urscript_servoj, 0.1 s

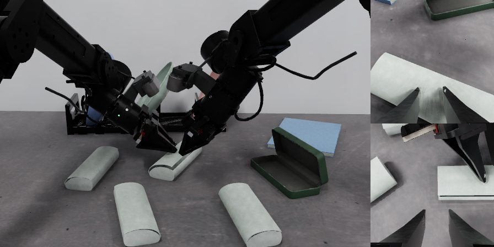R joints 30 115 83 -30 -19 -33, 387 -11 75, 20 52 -83, 93 -38 -2, 25. L joints -16 140 108 -34 48 60, 476 25 44, 4 -79 -61, -100 -5 0, 25. Camera -339 -16 368, 95 1 -32, 1 -100 0
servoj([0.5233, 2.0158, 1.4559, -0.5215, -0.3315, -0.5733]) # right
rq_move(184) # right
servoj([-0.2737, 2.4451, 1.8874, -0.5990, 0.8335, 1.0461]) # left
rq_move(182) # left

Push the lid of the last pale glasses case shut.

servoj([0.5238, 2.0035, 1.4562, -0.5251, -0.3220, -0.5736]) # right
rq_move(180) # right
servoj([-0.2774, 2.4633, 1.8816, -0.5747, 0.8309, 1.0384]) # left
rq_move(181) # left
